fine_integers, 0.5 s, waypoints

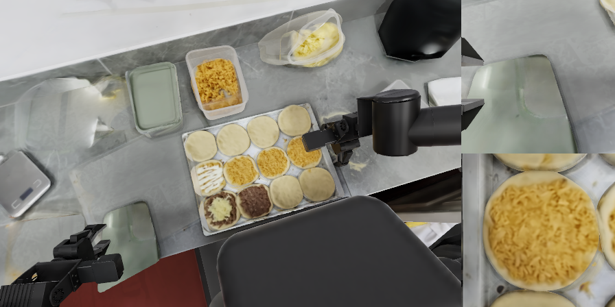R 292 -305 -3, -1 0 -100, 100 -2 -1, 92. L 220 383 74, 40 -19 -89, -89 12 -43, 38. Camera 163 53 754, 25 -7 -97, -27 -96 0
29211,-30452,-293,-22347,-21978,16,9201,22016,38253,7392,-18650,21997,-6163,3787

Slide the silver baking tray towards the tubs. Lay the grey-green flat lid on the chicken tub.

29210,-24328,-45,-22070,-22174,-159,9239,12436,43317,6910,-14441,21170,-10825,4000
